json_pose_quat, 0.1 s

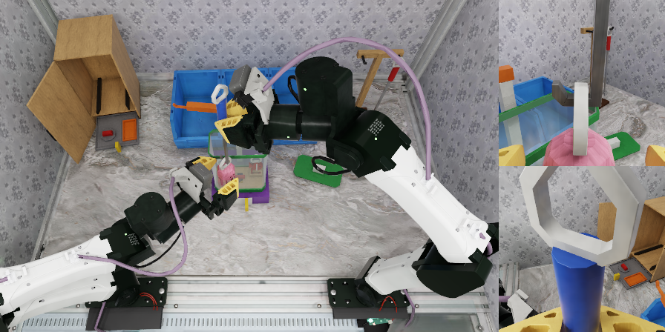R 204 40 469, 23 94 -26, 97 -23 2, 16. L 201 51 288, 72 -70 2, -70 -72 1, 64. Camera -153 -5 943, 49 0 -87, 0 -100 0
{"right": {"position": [0.204, 0.040, 0.469], "rotation": [0.372, -0.620, -0.495, -0.482], "gripper": 0.016}, "left": {"position": [0.201, 0.051, 0.288], "rotation": [0.271, 0.650, -0.261, 0.660], "gripper": 0.064}}

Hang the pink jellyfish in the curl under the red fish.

{"right": {"position": [0.203, 0.039, 0.471], "rotation": [0.372, -0.619, -0.493, -0.485], "gripper": 0.000}, "left": {"position": [0.208, 0.047, 0.291], "rotation": [0.273, 0.646, -0.257, 0.664]}}
